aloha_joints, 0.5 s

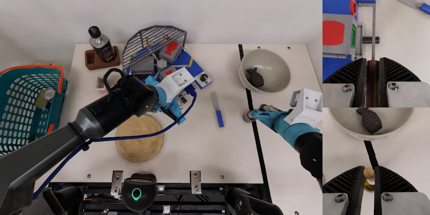R joints -19 63 -33 1 24 0, 287 -374 117, 63 -19 -76, -30 -95 0, 12. L joints -47 107 -83 -7 42 13, 320 -69 107, 29 -40 -87, -81 -58 0, 15. Camera 145 -25 588, 30 0 -95, 1 -100 0
[-0.822, 1.861, -1.441, -0.119, 0.735, 0.223, 0.16, -0.327, 1.096, -0.572, 0.015, 0.416, -0.003, 0.13]

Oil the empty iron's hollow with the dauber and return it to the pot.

[-0.822, 1.861, -1.441, -0.119, 0.735, 0.223, 0.00, -0.323, 1.105, -0.552, 0.022, 0.398, -0.011, 0.00]
